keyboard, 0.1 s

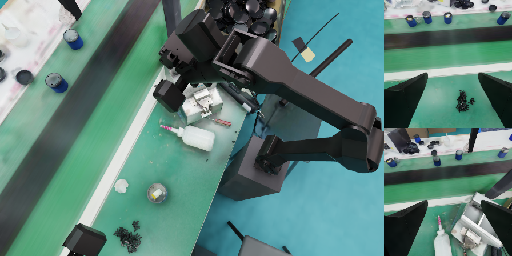R -57 506 307, -64 68 34, 50 3 87, 86. L -269 545 -95, -57 76 30, 48 1 88, 80. Camera 783, 0 95 32, 100 0 0

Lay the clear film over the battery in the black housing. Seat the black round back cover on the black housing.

R> d21 f4 w17 k2 e5 l1 L> d6 f18 w18 k3 e1 l3 x8
